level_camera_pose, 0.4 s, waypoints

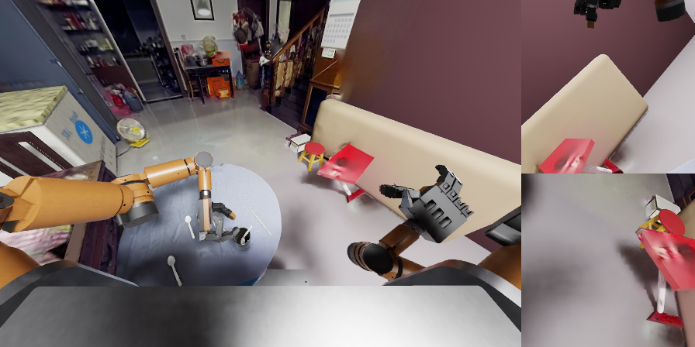R 541 443 355, -1 62 79, -100 -2 0, 150, tips -94 -46 167, -184 -207 115, -161 -231 111, -37 -90 43, -19 -109 35. L -115 617 301, 89 39 23, 25 0 -97, 42, tips -97 76 148, -97 118 152, -74 135 147, -37 91 43, -18 109 35. Base. Camera 805, 0 71 71, 100 0 0
R635611339499562579400498500150t500500500i500500500m500500500r500500500l500500500 L471654325589539523525500403042t500500500i500500500m500500500r500500500l500500500 B500500500

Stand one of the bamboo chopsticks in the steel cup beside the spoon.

R635611339498561579400498500150m500500501 L425652332572566519526500403041t499501499m500501500l500500499 B500500499
